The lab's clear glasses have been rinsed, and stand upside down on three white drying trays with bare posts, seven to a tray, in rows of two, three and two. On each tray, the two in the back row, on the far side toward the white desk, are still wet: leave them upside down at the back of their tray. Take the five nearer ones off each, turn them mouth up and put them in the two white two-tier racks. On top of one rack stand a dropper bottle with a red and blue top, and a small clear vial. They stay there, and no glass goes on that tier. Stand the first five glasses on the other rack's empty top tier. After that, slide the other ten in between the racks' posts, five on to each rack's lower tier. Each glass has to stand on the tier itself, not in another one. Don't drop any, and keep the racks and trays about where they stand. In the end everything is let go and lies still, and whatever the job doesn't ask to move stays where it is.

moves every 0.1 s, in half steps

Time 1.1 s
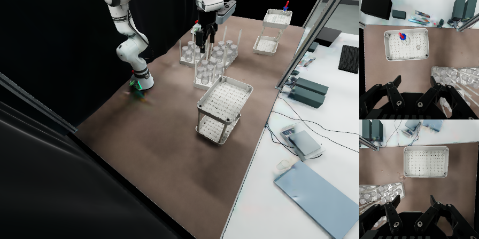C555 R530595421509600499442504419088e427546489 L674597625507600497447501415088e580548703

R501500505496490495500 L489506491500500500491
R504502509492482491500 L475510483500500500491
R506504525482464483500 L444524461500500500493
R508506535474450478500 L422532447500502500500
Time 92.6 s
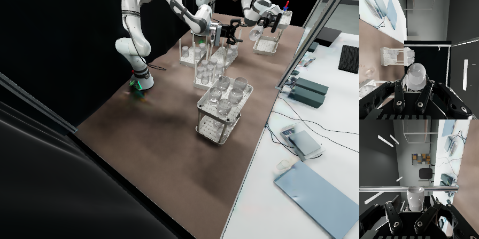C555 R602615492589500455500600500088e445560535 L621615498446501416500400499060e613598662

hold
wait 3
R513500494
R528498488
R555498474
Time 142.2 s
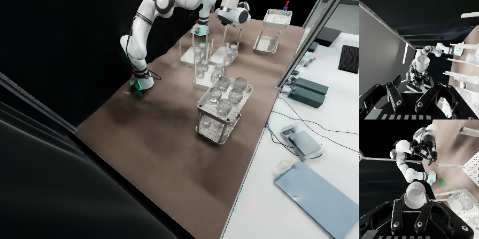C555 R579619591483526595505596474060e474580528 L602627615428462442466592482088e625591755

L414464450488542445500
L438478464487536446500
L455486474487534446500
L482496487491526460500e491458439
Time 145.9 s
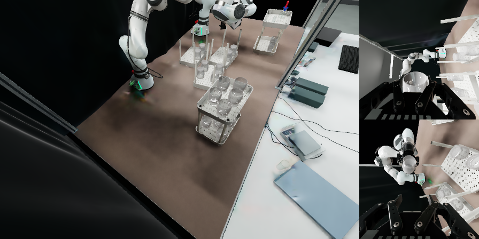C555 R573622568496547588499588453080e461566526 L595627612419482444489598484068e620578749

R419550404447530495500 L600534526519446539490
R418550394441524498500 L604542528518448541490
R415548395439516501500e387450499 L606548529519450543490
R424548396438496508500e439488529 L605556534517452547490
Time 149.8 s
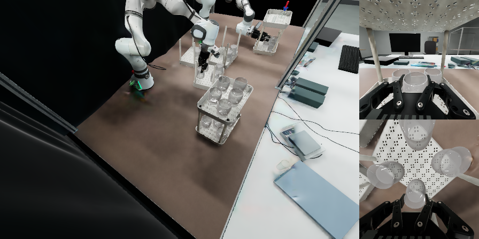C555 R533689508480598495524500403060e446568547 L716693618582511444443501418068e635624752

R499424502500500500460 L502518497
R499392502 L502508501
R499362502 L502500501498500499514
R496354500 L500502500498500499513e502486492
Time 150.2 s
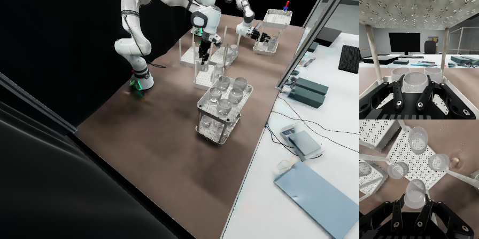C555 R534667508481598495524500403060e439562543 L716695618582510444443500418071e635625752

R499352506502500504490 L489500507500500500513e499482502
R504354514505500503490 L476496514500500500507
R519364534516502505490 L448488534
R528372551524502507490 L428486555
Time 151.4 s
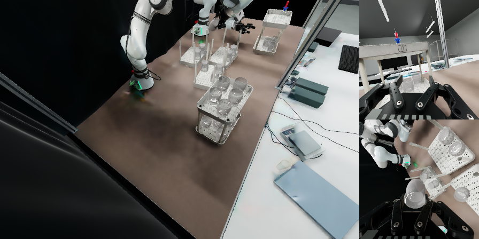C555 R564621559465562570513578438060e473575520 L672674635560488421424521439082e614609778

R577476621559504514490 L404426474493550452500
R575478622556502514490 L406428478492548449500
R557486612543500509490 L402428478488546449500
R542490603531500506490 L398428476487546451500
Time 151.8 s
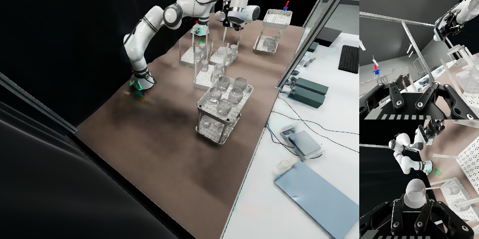C555 R577619582463530588505595470060e486594515 L651658629521467408420548464082e612603777

R517494575514500504490 L398428473485546450500e516462468
R502494548506500501490 L397430470484546449500e526464460
R497494512 L395432466480546451500
R498492503 L397432466479544453500
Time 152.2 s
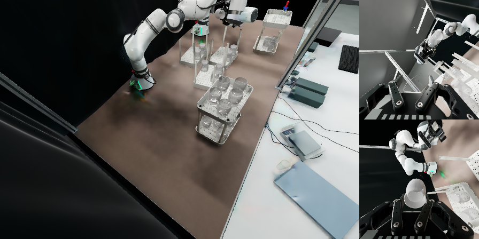C555 R579619591463525589505597474060e488599516 L628642623476455414435573480082e617597770

R500494500 L396436465479544453507
R497494501 L395436462477546452507e539474433
R499492502 L395442457478546450505e541464417
R499494502 L397448454481544449500
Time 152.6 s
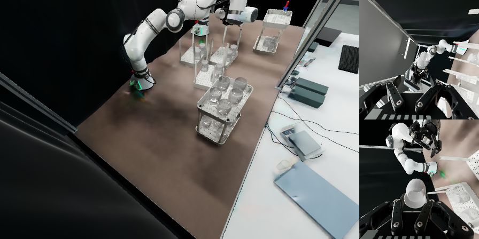C555 R579619591463525589505597475060e488599516 L605629615434459436459590485088e624592757

L411458458483540446500
L422464466483536446500
L450478478483534446500
L463488483484534449500
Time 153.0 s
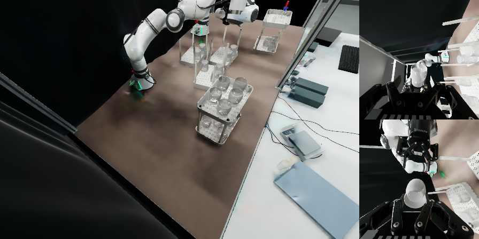C555 R579619591463525589505597475060e488599516 L590623608409485461493597479088e627584742

L488496493489528463500e497466442
L495498497494518478500e496478459
L501504503498508492500
L502504504
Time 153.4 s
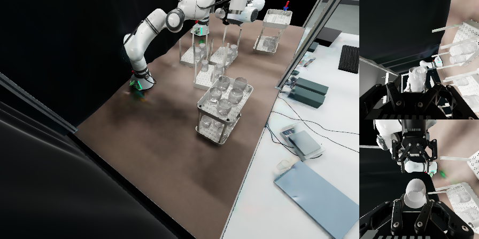C555 R579619591463525589505597475060e488599516 L588622607404498472505597475088e626579735

L503502502
hold
hold
hold
L486500496
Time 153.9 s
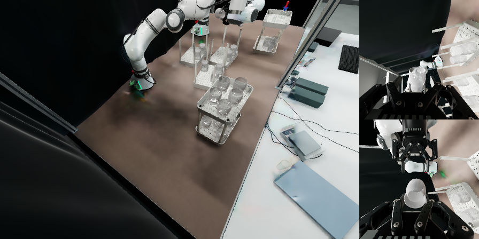C555 R579619591463525589505597475060e488599516 L588622607404497473504597475088e626579735

L470500492
L444500481
L427498474
L436500479
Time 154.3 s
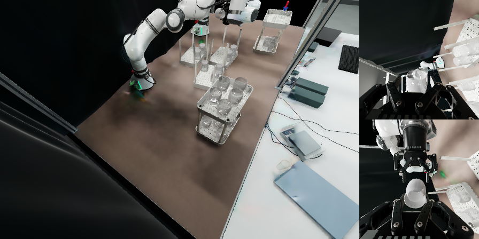C555 R579619591463525589505597475060e488599516 L577622604404497473504597475088e626579733

L455500485
L485500494500498500460
L497500498500498500460
L500500500500498500460
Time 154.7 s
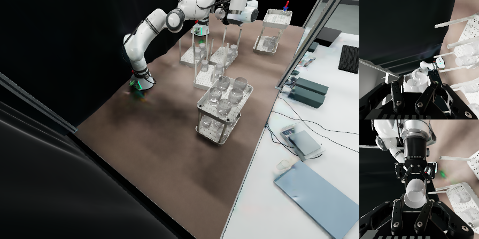C555 R579619591462525589504597475060e488599516 L573622603404497473504597475072e625578732

L498500499500498500460
L498500499500500500460
L498500499500500500460
R501502498500502500520 L498500499500500500460
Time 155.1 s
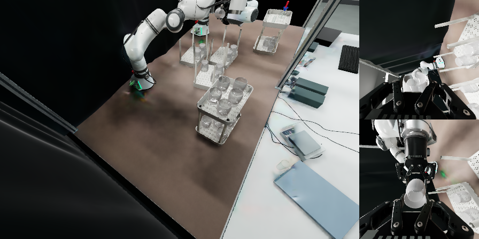C555 R578618591462525589504597475060e488599516 L573622603404497473504597475069e625578732

R502502497500502500520
R506498485498502499520 L509502508
R508494475498500499513 L522502518
R504494449491502499500 L552510537503488506490e482490543
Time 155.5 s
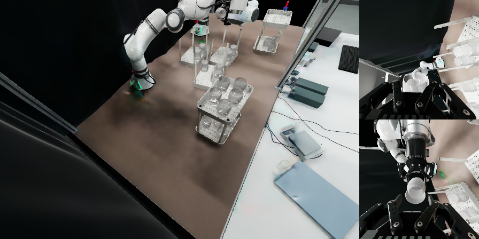C555 R580618587464526590504596474080e488597515 L576623604404497471504597476069e624577735

R499498430487504499500 L573518549507476511490e472488565
R475506432474512497500 L588528556515458522490
R470506464481510496500 L552516535511472518490
R453516470474512494500e424400567 L553522528511464520490
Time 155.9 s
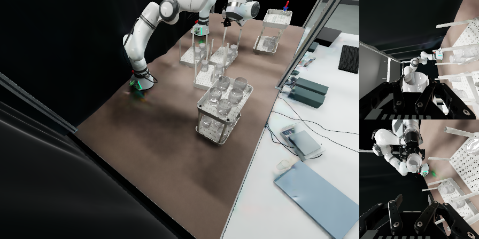C555 R577618575471540587504591459079e479583518 L591627613415488449496599484069e617576750

R436534439455518490500e396390571 L572528523515456530490
R413536403439522481500 L606544545518440541490
R397536407434514482500 L603546562512444544490e454510575
R400554417431508487500 L602548543512446544490e468512551
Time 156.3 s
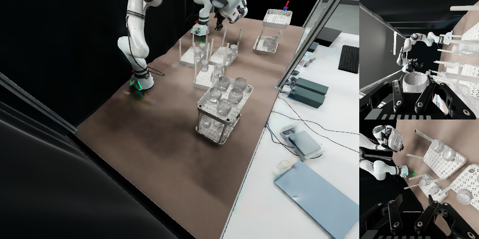C555 R561625557486575564506565425079e455563529 L612636622447476419473596490069e609578764

R427580418428498493500 L604554533509450544490
R435590409427492494500 L608556537508448546490
R446586413435484497500 L611558544502448548490
R455580418440478495500 L609560543500448548490
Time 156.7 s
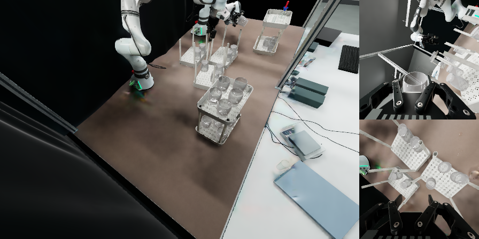C555 R549642539487597519515521403079e441560539 L635649631491470405447582479069e606584772

R466576439454480499500 L610564538498450547490e508550530
R473576452466486499500e480534558 L611566537497450549490e510548522
R486588473484492500500 L611566537495452548490
R494600487494496499500 L610566534492450549490
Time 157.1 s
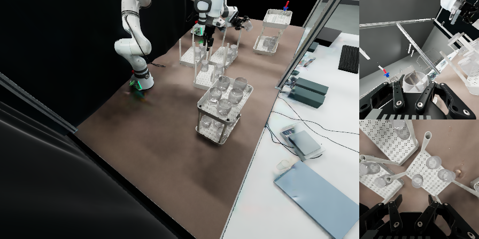C555 R544660531486599496524500403079e438566550 L658663640537473411433558455069e607595778

R500580500 L603566534491450551490
R501550498 L596564533490452550490
R501514503 L588554533489454551490
R499504502 L581552531488456553490e512538503
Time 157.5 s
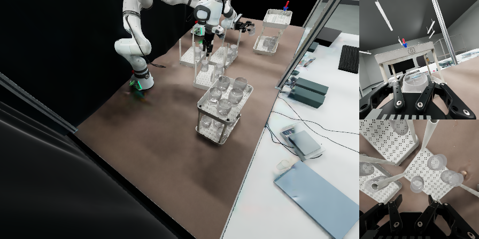C555 R544668531487599496524500403079e440569552 L678677648573489432437527428069e609607782

L559536525486462552490e507520500
L547524523485466549490
L529510514488476537490
L514504508493486524490
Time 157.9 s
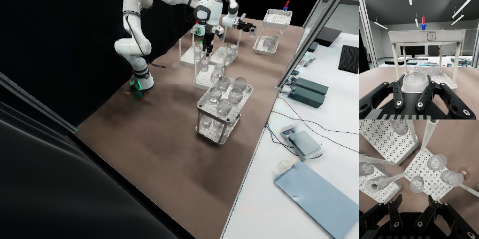C555 R544669531487599497524500403079e440569552 L687682652586509449449503414069e610609782

L504500505496494511490
hold
L499496497
L499496497
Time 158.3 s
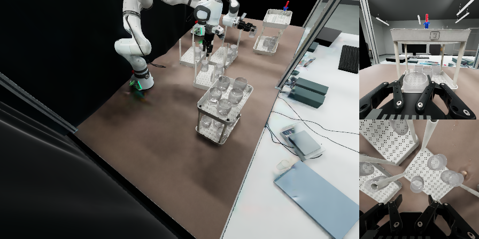C555 R544669531487599497524500403079e440569552 L687682653586511451451500413069e609609782

hold
hold
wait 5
R500514500 L511500493
R498528499 L525500485
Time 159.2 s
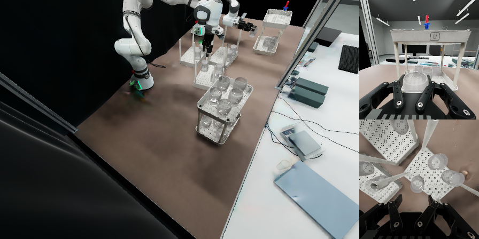C555 R544670531486599497524501403079e440570552 L688681652587510451451500413069e610610781

R501562498 L554500467
R504586498 L572502452
R504582498 L583500444
R505560499 L582502446e552530454
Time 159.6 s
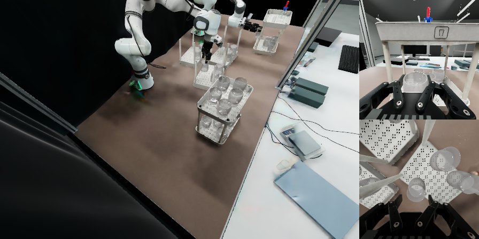C555 R543685531486599497524500403079e444574555 L702680643587510451451500413069e619613774

R503534502 L567506460e536534466
R503530499 L554512471
R504520498500500500460 L527526486
R505508499500500500460 L511536490
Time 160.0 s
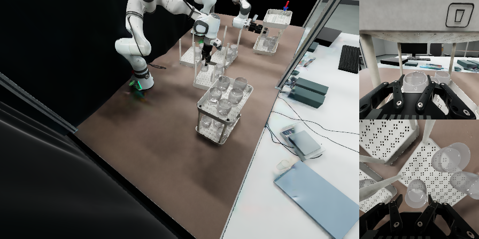C555 R544690531486599497524500403072e445576556 L712684638586511451451500413069e624619769

R504498500500500500460 L500548496
R501500498500500500460 L501546498
R500486500500500500460 L501538498
R501472498500500500460 L502532497
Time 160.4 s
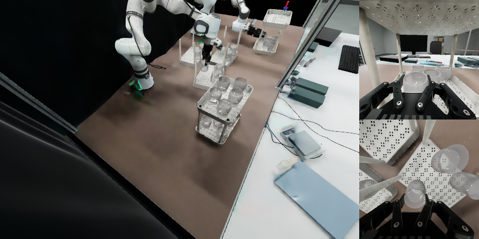C555 R544689531487599497524501403060e445575555 L711693638586511451451500413069e626624767

R501428498499500502460 L502516497
R500398500 L501506498
R499368502 L501498498498502499514
R498362499 L501500498501502498512
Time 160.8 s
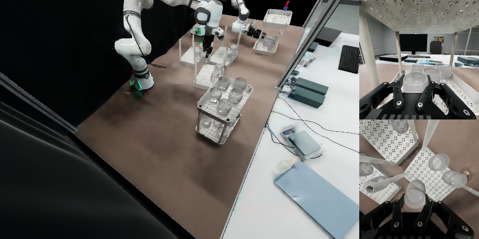C555 R544668531486599497524501403060e441569551 L712694638586510451450500413072e626624767

R500358500500500500490 L489496507500500500512e499480502
R505358507504500500490 L476494514500500500506e492476509
R515366525516502505490 L445480531
R527372541525502508490 L425474545
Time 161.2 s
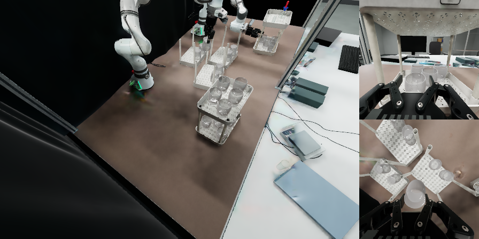C555 R546640535485599506524509403060e440562543 L705691641586510450450500413081e623620770

R549392563544502512490 L405462549501506494500
R562408585557502513490 L400452541501512487500
R572442595567504516490 L400438509501528470500
R573464598567504516490 L402430485501540459500
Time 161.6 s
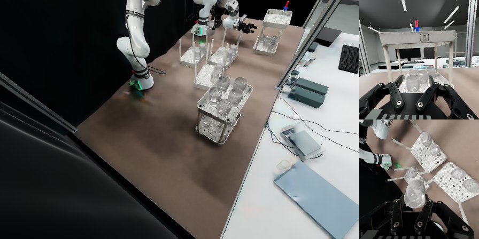C555 R558623552477585547519551416060e457564530 L684679646579498439439510421081e612613781

R573482605569502517490 L404430470499548451500
R573482605569502517490 L405428468498548448500
R574476603569502517490 L399428467495548449500
R573476601570502515490 L399428467495546449500
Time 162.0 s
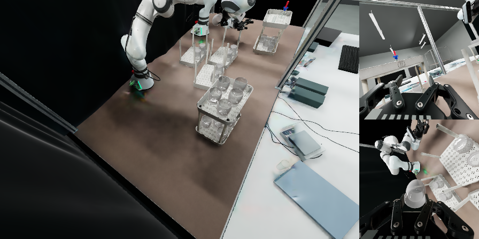C555 R572619573470548583510587453060e476579522 L664663638548472417425536445081e608607782

R554486598553502512490 L397426466492546447500
R538496594538502510490 L397428463489546447500
R514496571517502503490 L395434462486546448500
R504498544506502501490 L396436460486546448500
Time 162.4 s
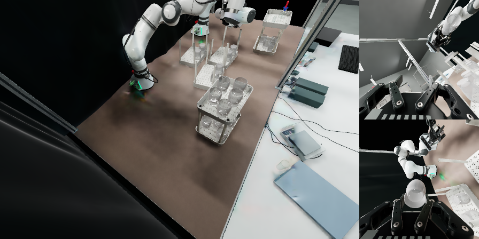C555 R579619590469526592505597474060e483590520 L642648630504453412430562464081e611603778

R498500511 L392438458485546450500
L393440456484546451500
L392442455484546451507e547466430
L395446453485548450507e547458419
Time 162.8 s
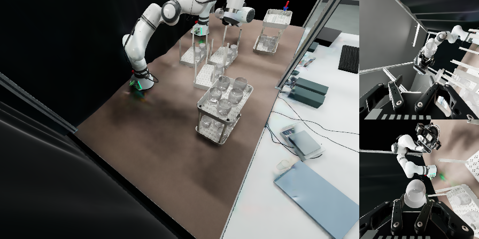C555 R579619591470526592504597474060e483590521 L618634622458450425447581476086e620598767

L392450451486548448505
L396452448488546449500
L406464455489542447500
L415470460489540443500
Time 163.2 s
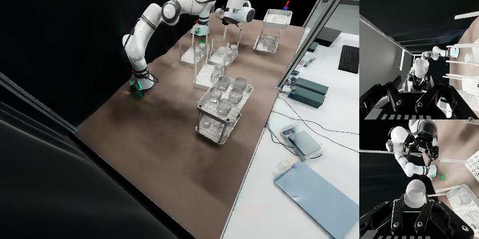C555 R579619591470526592504597474060e483590521 L596624612420468449476595479088e626589750

L442482468489538443500e500436412
L460490477491536448500e494442415
L484498491493526464500
L493498496495518476500
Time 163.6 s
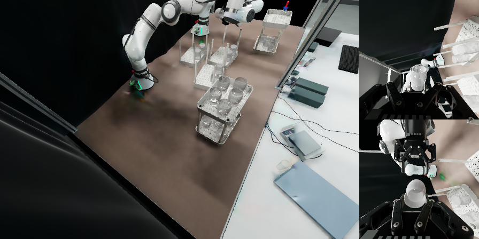C555 R579619591470526592504597474060e483590521 L588622607405495470503597475088e626579736

L501506503498508492500
L502504501
hold
hold
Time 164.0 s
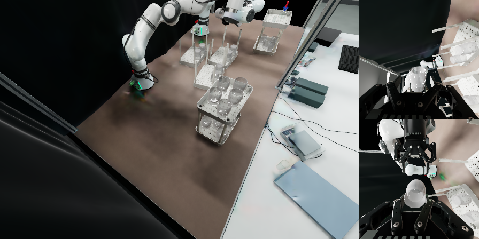C555 R579619591470526592504597474060e483590521 L588622608404497473504596474088e626579735

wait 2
L487500495
L473500491
L445500484
L426502480
